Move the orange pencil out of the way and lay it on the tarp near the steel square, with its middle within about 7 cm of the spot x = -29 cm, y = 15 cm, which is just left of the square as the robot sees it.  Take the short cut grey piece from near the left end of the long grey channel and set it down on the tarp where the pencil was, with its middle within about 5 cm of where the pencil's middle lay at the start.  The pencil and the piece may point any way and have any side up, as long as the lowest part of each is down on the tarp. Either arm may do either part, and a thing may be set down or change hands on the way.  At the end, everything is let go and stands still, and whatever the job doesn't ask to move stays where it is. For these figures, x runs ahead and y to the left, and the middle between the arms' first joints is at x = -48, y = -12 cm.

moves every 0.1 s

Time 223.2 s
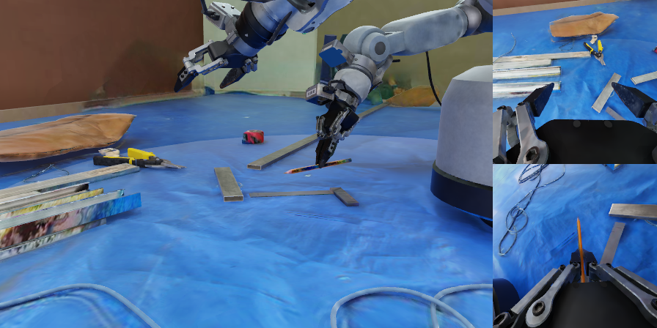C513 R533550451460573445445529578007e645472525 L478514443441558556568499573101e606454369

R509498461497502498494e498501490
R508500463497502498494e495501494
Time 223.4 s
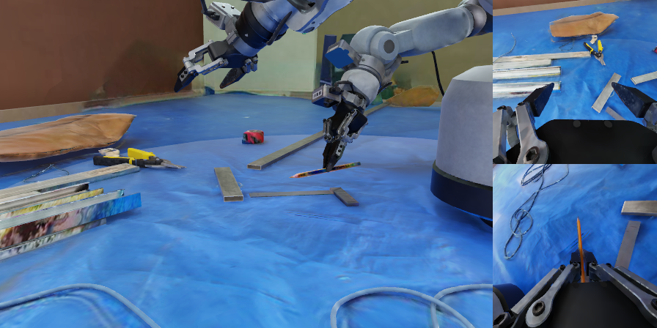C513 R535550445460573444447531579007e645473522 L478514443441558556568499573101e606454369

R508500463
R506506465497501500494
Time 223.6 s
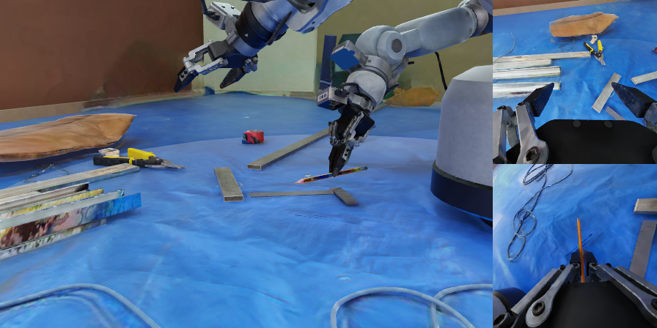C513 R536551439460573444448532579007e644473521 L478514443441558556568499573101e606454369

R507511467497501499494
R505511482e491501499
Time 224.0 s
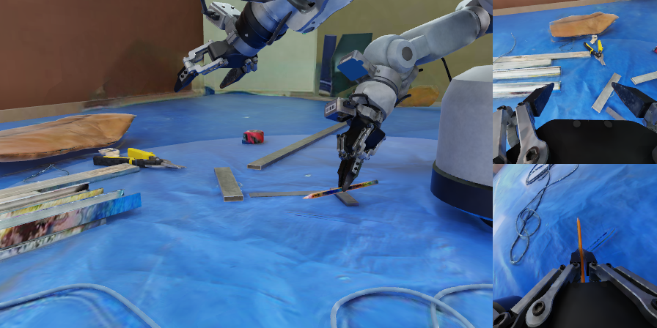C513 R539555429461571442448535578007e642473518 L478514443441558556568499573101e606454369

R500517496500501500494
R499512494
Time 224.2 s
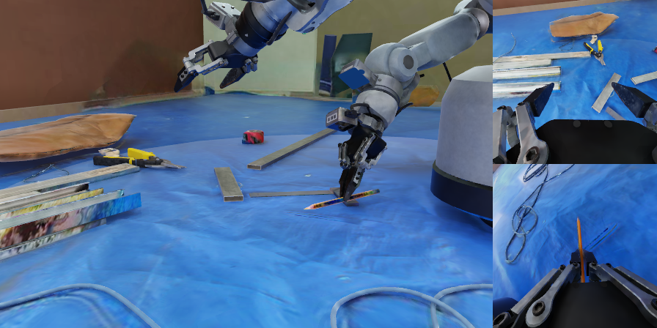C513 R539559428461572443449535578007e641473517 L478514443441558556568499573101e606454369

R498506496e487501509
R498506499e485500514
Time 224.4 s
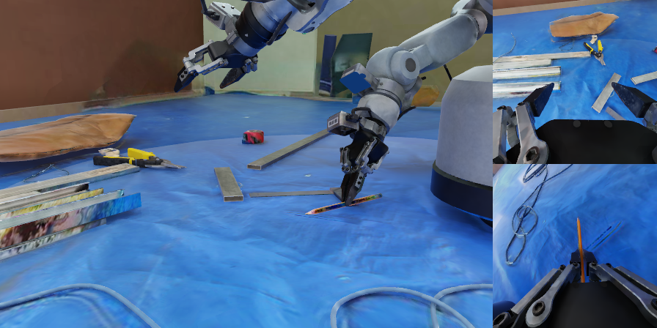C513 R540561427461571442450536579007e639474518 L478514443441558556568499573101e606454369

R496506502
R497507502
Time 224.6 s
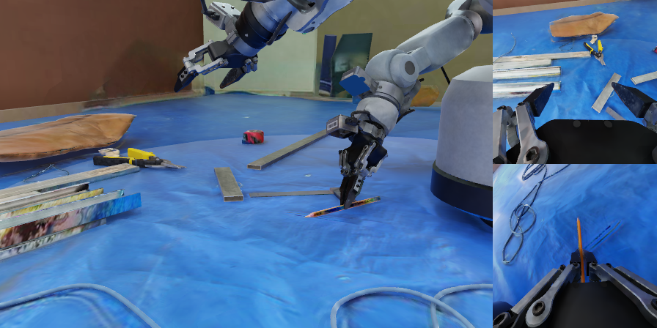C513 R540562427461572443449535579007e637474520 L478514443441558556568499573101e606454369

R497507501
R496505500e488500508
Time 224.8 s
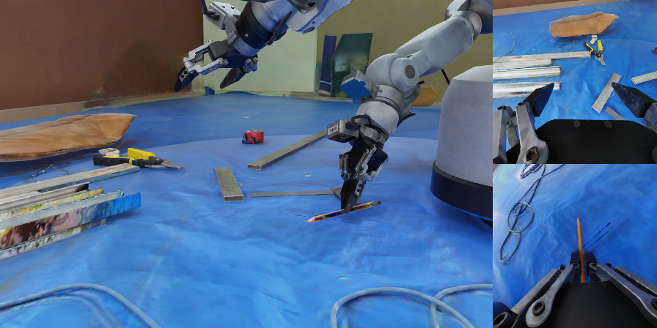C513 R540564427461572442449535579007e636474520 L478514443441558556568499573101e606454369

R496504500e486500510
R496503502
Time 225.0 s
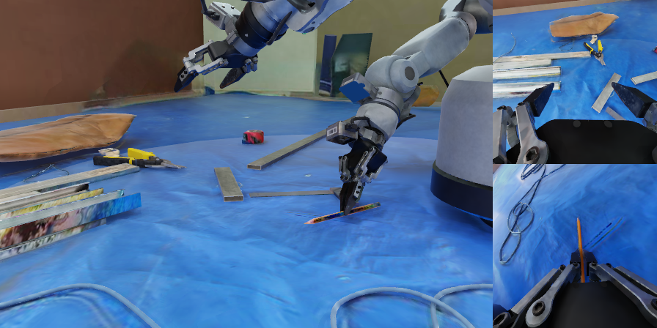C513 R539565427461571442449535579007e634474522 L478514443441558556568499573101e606454369

R497501502
R497499501
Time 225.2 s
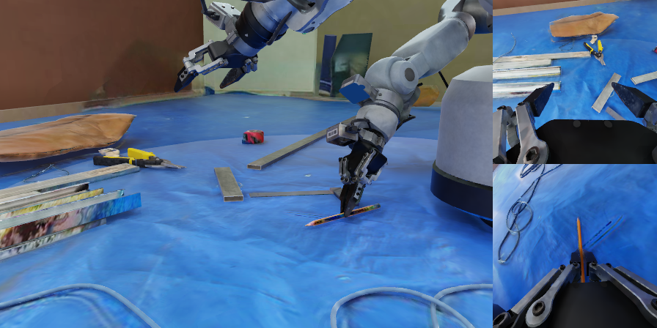C513 R540565427461572442449535579007e634474522 L478514443441558556568499573101e606454369

R497498501
R496498501
R496498501
R496498501
R496498501
R496498501
R497498501
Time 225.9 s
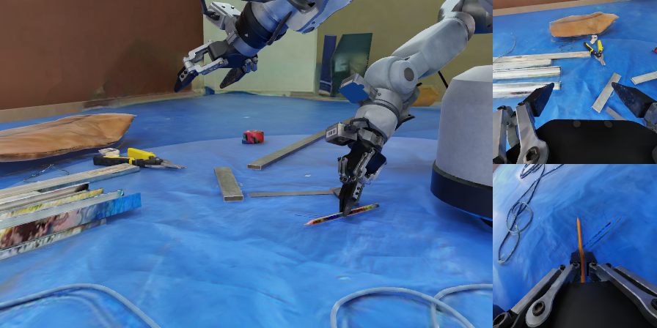C513 R539565427460572442449535579007e633474522 L478514443441558556568499573101e606454369

R499499501
R499499500
hold
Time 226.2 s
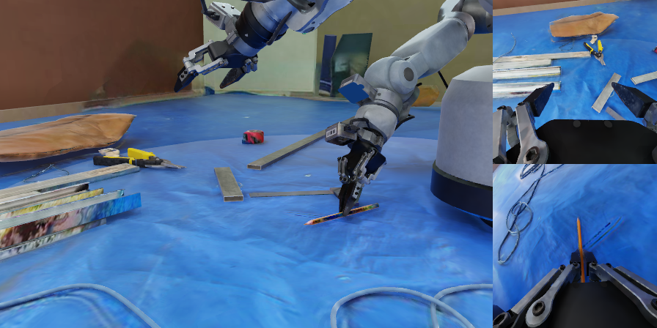C513 R539565427460572442449535579007e633474522 L478514443441558556568499573101e606454369

R499497500499500500540 L504509506498506498478
R499494500499500500540 L509518513495513496478
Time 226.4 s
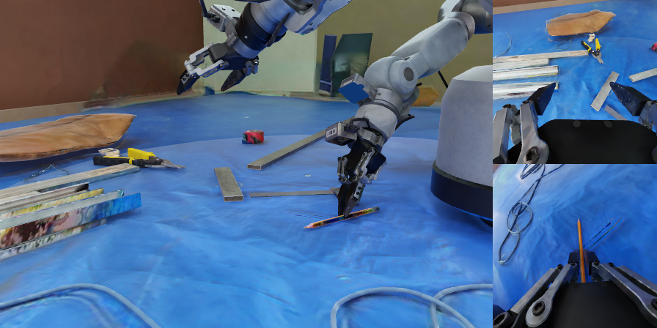C513 R539565427461571442449535578023e634474522 L479516444445560558572499569090e603453367

R500485503500500500540 L510522515493516495484
R501477505500500500537e502498518 L510523515494516495500
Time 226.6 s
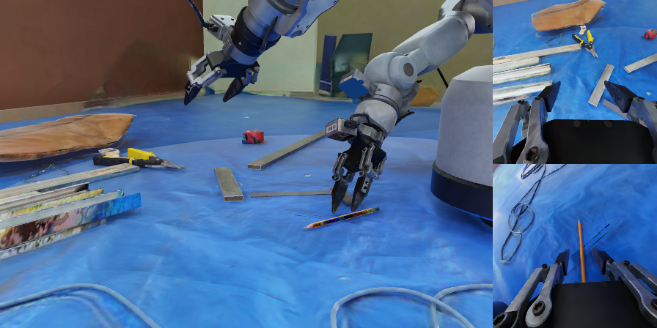C513 R539562428461572442450536579051e634473524 L481520447454565561579499561080e596452364

R503470509500500500525e504497524 L510523515494516495500
R505467513501499501514 L510524515493516496500
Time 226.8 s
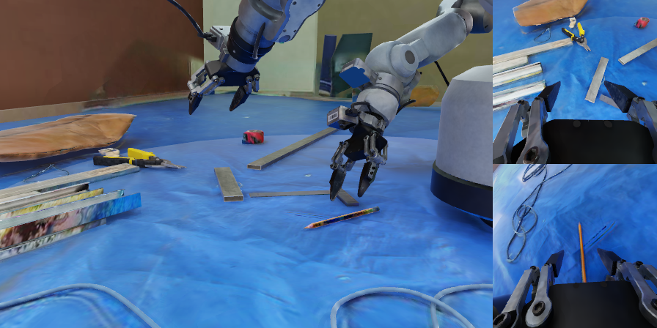C513 R540558430461572443450535579067e635473528 L483524449461568563584499554080e591451363

R505469519502499501500 L510523516492516497500
R505473524503499500500 L511523516492516497500
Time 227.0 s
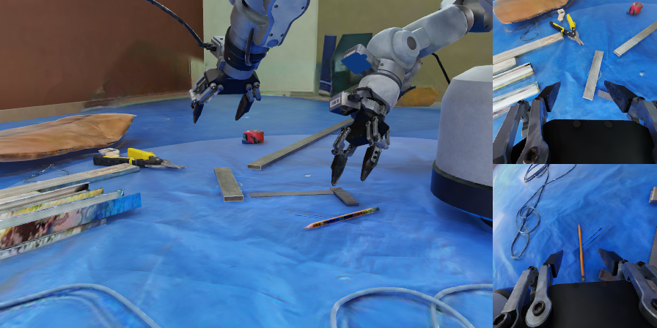C513 R542552435462574444449533579070e637472533 L486529453472573562591500541080e582451362

R505481530505499500500e501492532 L511524516493516497500
R504485532505499501500e497490535 L510526516493515497500
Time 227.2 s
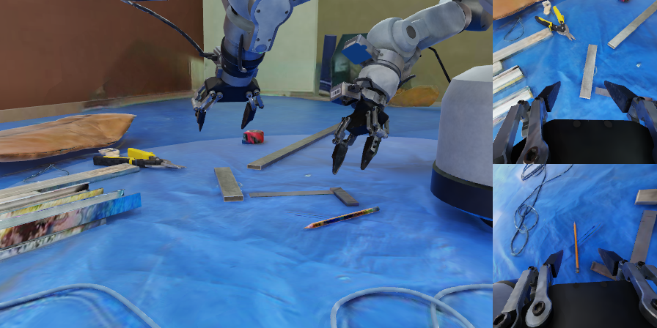C513 R543549441462576447449531580070e638470539 L488534456480576561595500531080e576451362

R504491534507498501500 L509529516493514498500
R505494534507498500500 L508529516493514498500
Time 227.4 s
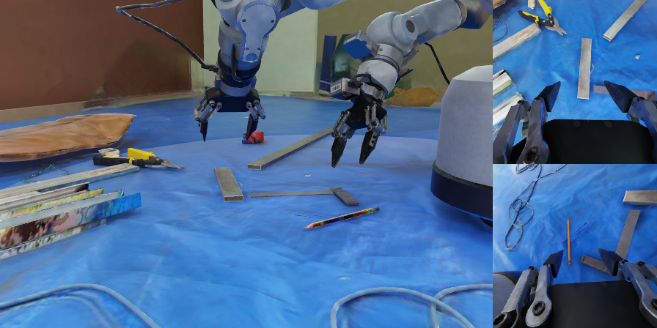C513 R545548448463579450448527581070e638468545 L490540460487580559598500521080e570452365

R505494533506499500500 L505530513495509499500
R504495536506499500500e488484537 L500529511497505500500
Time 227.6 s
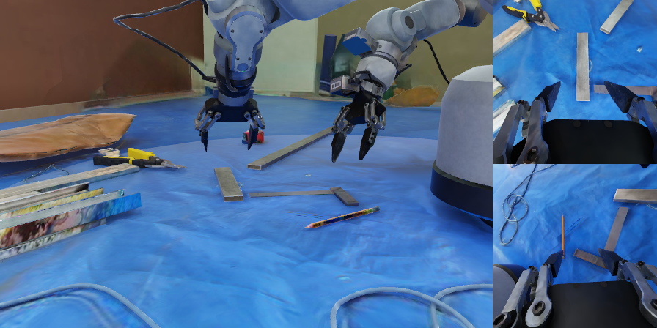C513 R546547455464581453448524582070e638466550 L491545462491581557599500516080e566453367

R505495535506498500500e481480542 L502520506
R504495535507498500500 L501507502
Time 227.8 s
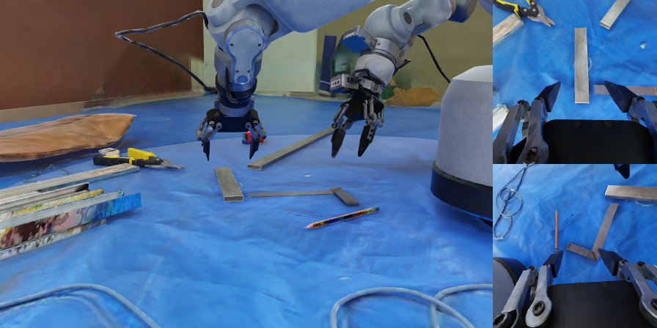C513 R547547463465583457447520582070e635462558 L491549463492582557599500515080e565454369

R505495534507498500500
R506495533507498500500e486479531
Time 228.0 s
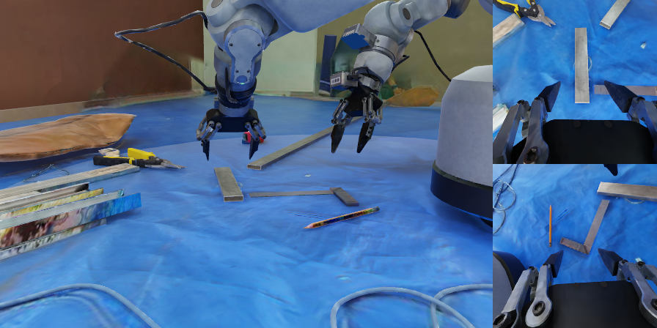C513 R549546470466585461447517583070e633458564 L491549463492582557599500515080e565455369

R505496535507499500500e485477531
R504495534507499500500
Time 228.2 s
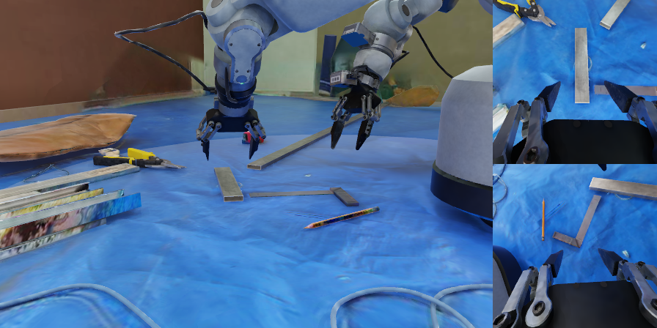C513 R549546475466587464447514583070e631455569 L491548463492582557599500515080e565455369

R505496534507499499500
R506496533506499499500e491477524
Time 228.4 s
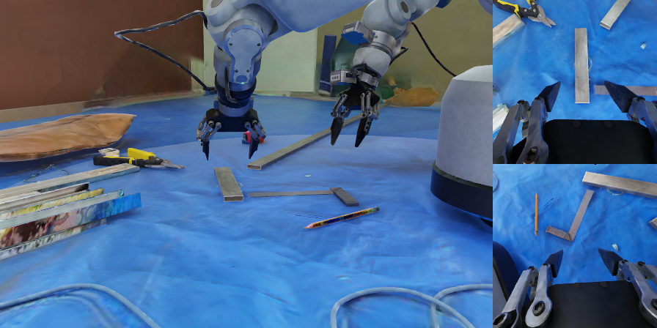C513 R551546484467589469446509584070e629450574 L491548463492582557599500515080e565455370

R503497521504499500500
R503497518504499500500
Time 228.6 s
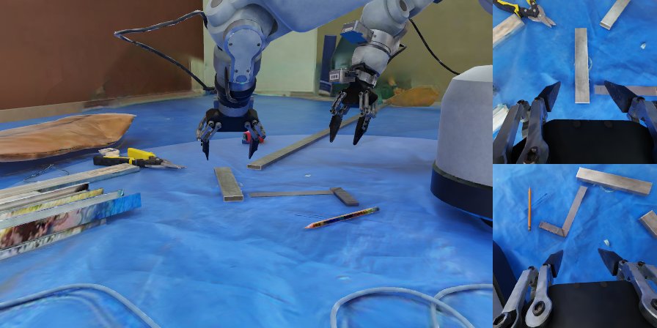C513 R551545488467590472446507584070e628447578 L491548463492582557599500515080e565455370

R505497517504499500500e492484514
R504497521504500500500e490481516
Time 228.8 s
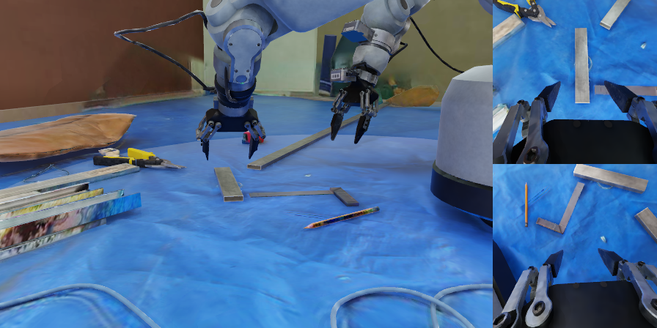C513 R552545492468591474446505584070e627444580 L491548463492582557599500515080e565455369

R501497513
R501498510502499500500
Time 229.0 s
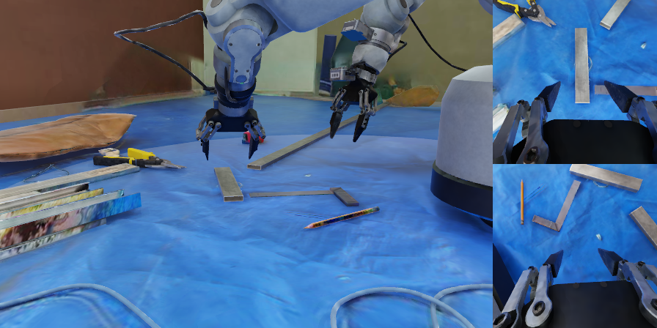C513 R552545495467591476446503584070e626442582 L491548463492582557599500515080e565454369

R502498509
R503498509502500500500e487486510
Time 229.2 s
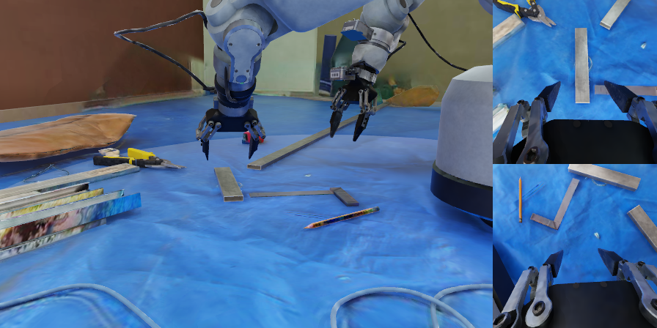C513 R553545497468592477446502584070e625440583 L491548463492582557599500515080e565454369

R502499508e482484510
R501498507502498500500
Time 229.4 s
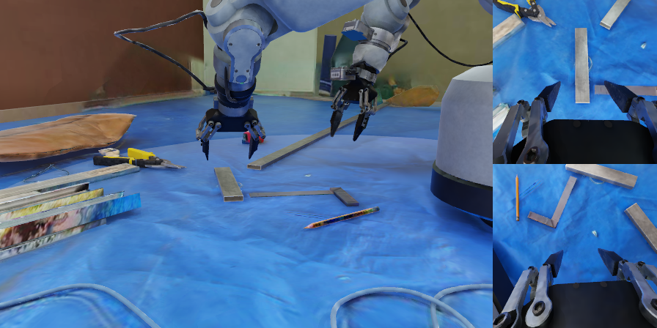C513 R553544499468592478446501584070e622437585 L491548463492582557599500515080e565454369

R501498507
R502498507502500500500
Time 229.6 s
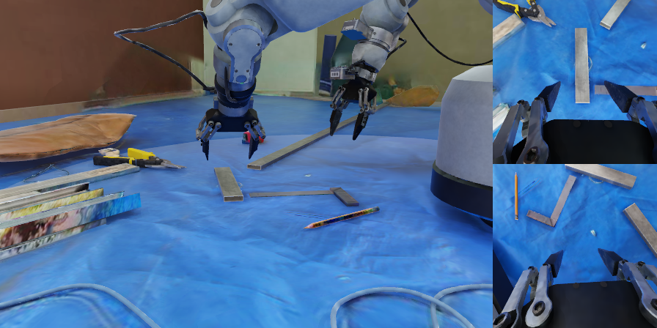C513 R553544500468592478445501584070e621437585 L491548463492582557599500515080e565454369

R502499506e485487506
R502499501e484488505
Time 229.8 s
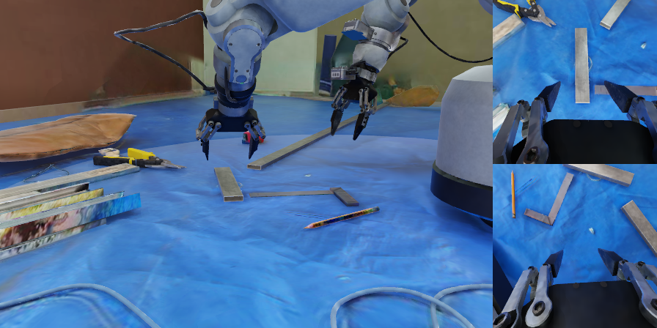C513 R554544502468593480446500584070e619434586 L491548463492582557599500515080e565454369

hold
R500499498
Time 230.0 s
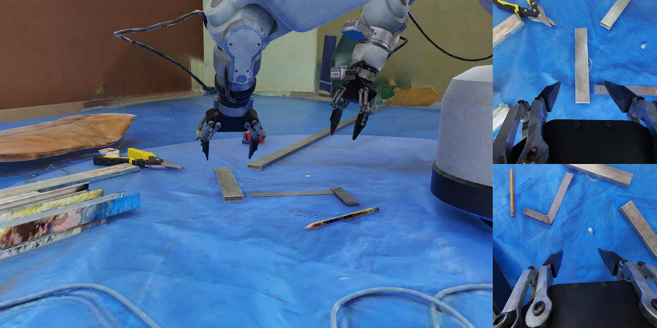C513 R554544502468593480446499584070e618433587 L491548463492582557599500515080e565454369

R500499497
R500499498
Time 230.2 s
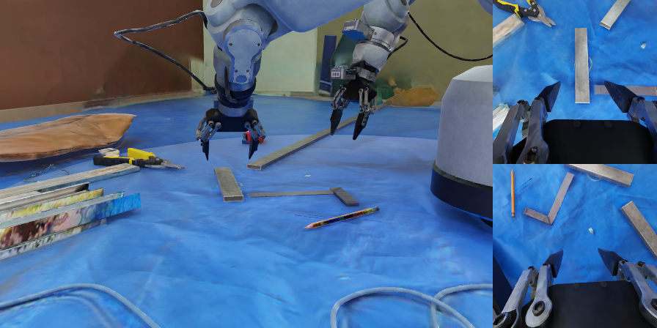C513 R554544501468593480446499584070e618433587 L491548463492582557599500515080e565454369

R500499499
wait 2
L500508508
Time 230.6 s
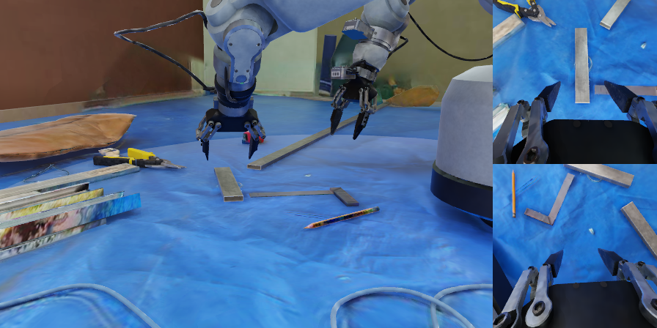C513 R554544501468592480446500584070e618433587 L491548463492582557599500515080e565454369

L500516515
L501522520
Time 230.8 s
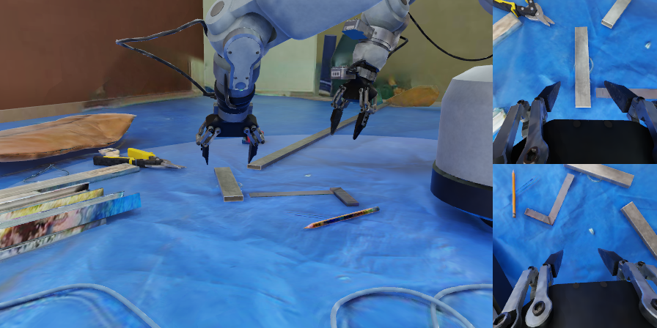C513 R554544501468592480446500584070e618433587 L491552466492582557599500514080e564457373

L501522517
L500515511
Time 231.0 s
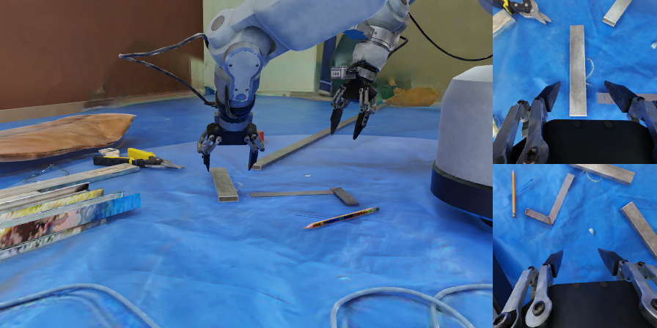C513 R554544501468592480446500584070e618433587 L491556469492582557599500514080e563459376

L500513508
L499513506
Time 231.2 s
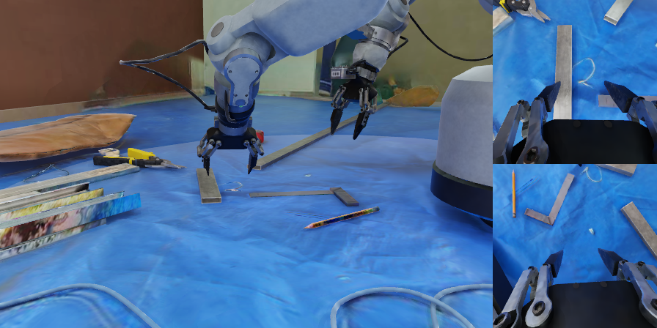C513 R554544501468592480446500584070e618433587 L491559470492582557599500514080e563460378

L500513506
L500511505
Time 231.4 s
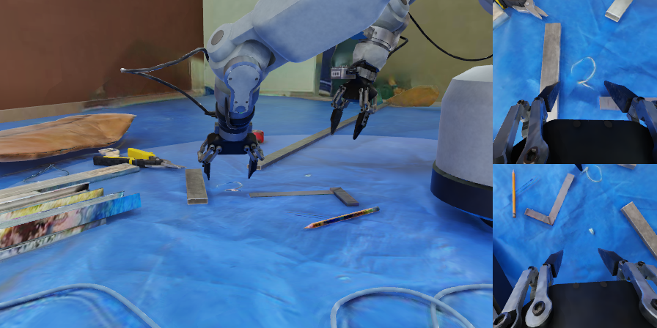C513 R554544501468592480446500584070e618433587 L491561471492582557599500514080e562460380

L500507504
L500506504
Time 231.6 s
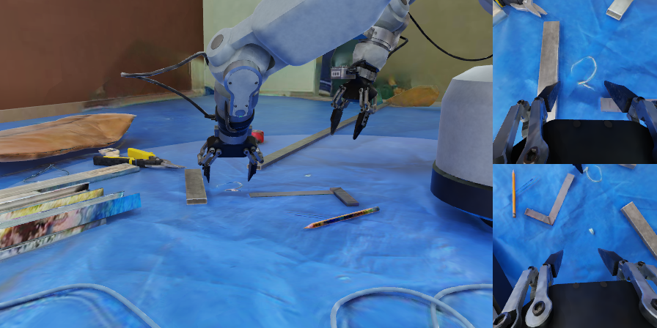C513 R554544501468592480446500584070e618433587 L491562471492582557599500514080e562461381

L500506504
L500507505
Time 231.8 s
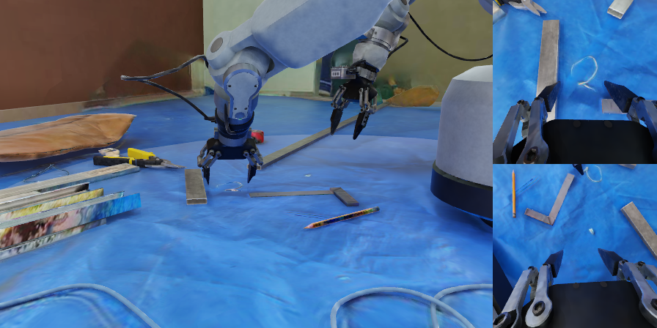C513 R554544501468592480446500584070e618433587 L490563472492582557599500514080e562461381

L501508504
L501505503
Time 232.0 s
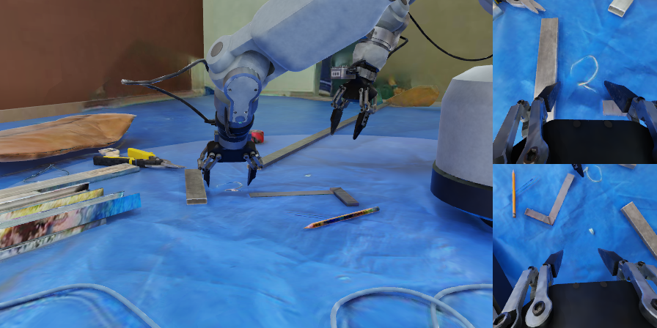C513 R554544501468592480446500584070e618433587 L491565472492582557599500514080e562462383

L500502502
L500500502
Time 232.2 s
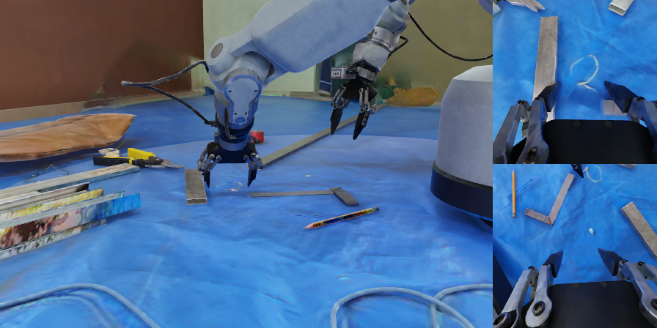C513 R554544501468592480446500584070e618433587 L490565472492582556599500514080e562462383

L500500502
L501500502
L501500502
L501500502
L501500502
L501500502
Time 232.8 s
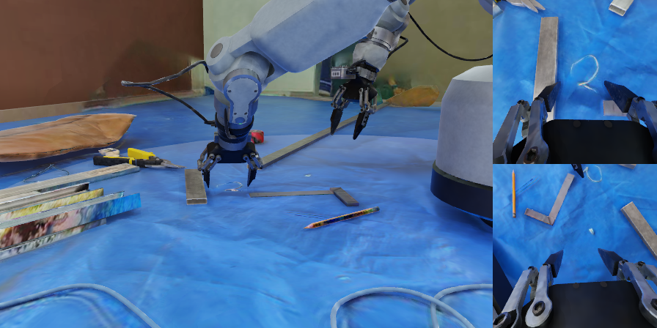C513 R554544501468592480446500584070e618433587 L490565473492582557599500514080e562462383

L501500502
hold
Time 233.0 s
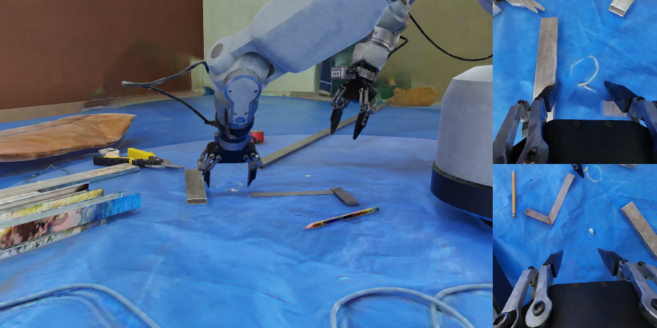C513 R554544501468592480446500584070e618433587 L490565473492582557599500515080e562462383

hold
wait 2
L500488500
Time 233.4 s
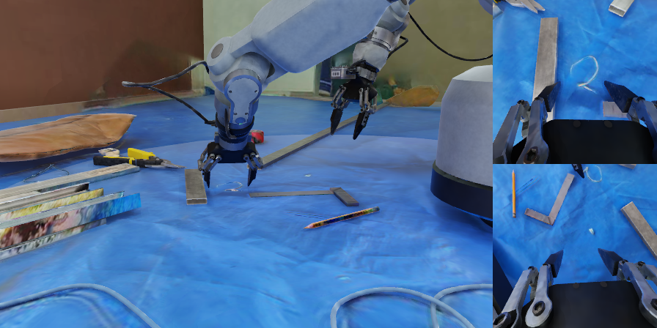C513 R554544501468592480446500584070e618433587 L491565473492582557599500515080e562462383

L499475500
L494467495
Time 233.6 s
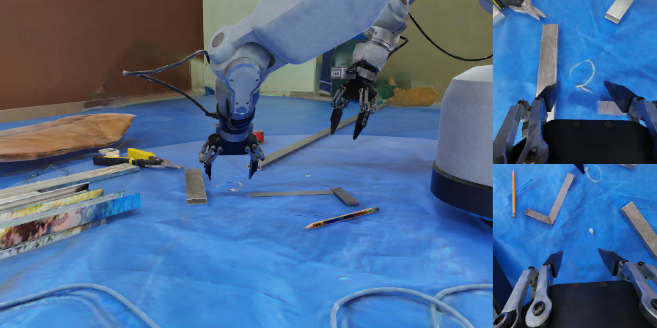C513 R554544501468592480446500584070e618433587 L491560473492582556599499515080e562461380

L489466492
L484473485
